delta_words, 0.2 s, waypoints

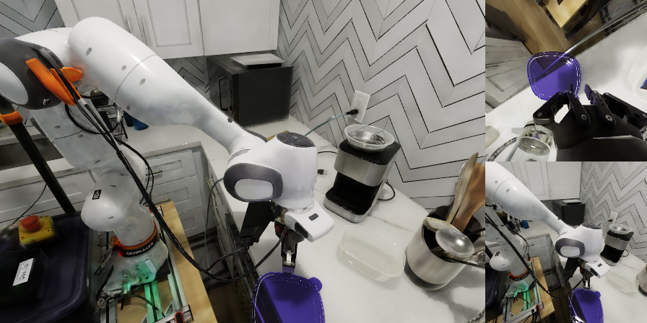R 105 532 300, 2 99 -13, 23 12 97, 33. Camera 593, -1 58 82, 100 2 0

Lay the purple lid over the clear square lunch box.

R right 7 down 3 near 2 tipaway 1 ccw 2 tipleft 3 open 1
